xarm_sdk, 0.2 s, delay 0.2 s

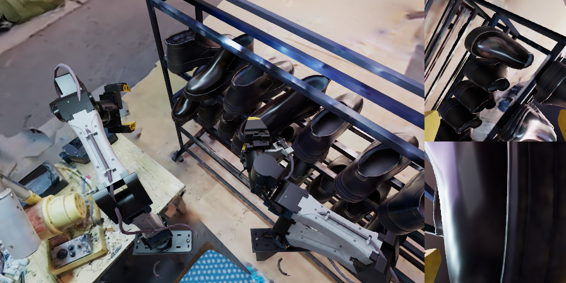R 256 -86 327, 100 4 -2, -2 -1 -100, 94. L 352 294 331, 65 -39 -65, 73 7 68, 94. Camera -159 30 934, 53 0 -85, -2 -100 -1
right.set_servo_cartesian([256.3, -86.3, 326.7, -90.9, -0.5, -87.4])
right.set_gripper_position(850)
left.set_servo_cartesian([352.0, 293.6, 331.3, 133.7, 19.3, 76.7])
left.set_gripper_position(850)

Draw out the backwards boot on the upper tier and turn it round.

right.set_servo_cartesian([257.9, -86.6, 326.6, -90.9, -0.5, -85.0])
right.set_gripper_position(194)
left.set_servo_cartesian([351.9, 293.5, 331.1, 133.7, 19.3, 76.7])
